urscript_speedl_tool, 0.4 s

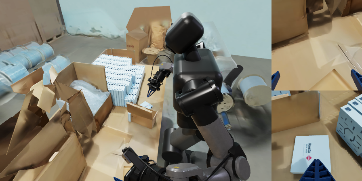R 107 821 1014, -51 63 -58, -73 4 68, 0. L -50 670 328, -65 57 50, 60 -1 80, 101. Camera 909, 0 60 80, 100 0 0

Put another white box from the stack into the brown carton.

speedl(in_tool([-0.051, -0.035, -0.006, -0.12, 0.15, -0.04]), a=5) # right
rq_move(255) # right
speedl(in_tool([0.000, 0.000, 0.000, 0.00, 0.00, 0.00]), a=5) # left
rq_move(0) # left
